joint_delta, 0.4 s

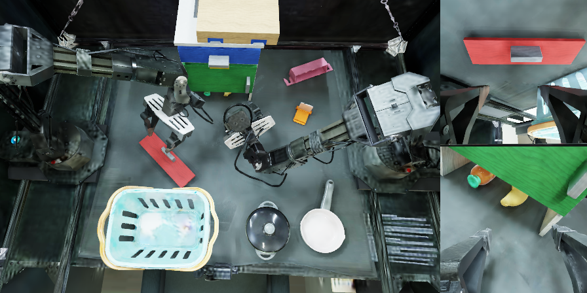R joints 9 30 25 -87 71 121, 138 -38 55, 91 29 -31, 39 -84 38, 64. L joints 15 10 19 -17 85 -28, 10 188 101, -39 32 -86, -67 -74 3, 63. Camera -244 3 777, 34 2 -94, 3 -100 -1

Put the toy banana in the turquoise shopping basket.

R478590397521570594495 L518429555493512510501
